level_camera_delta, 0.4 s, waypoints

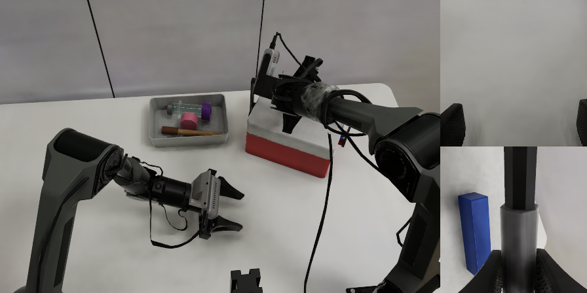R 182 733 674, 27 71 65, 28 -70 65, 19. L 38 884 464, 90 42 -7, -7 -1 -100, 71. Camera 919, 0 81 59, 100 0 0

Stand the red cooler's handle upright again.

R504499506500500499481 L499500501500500500501
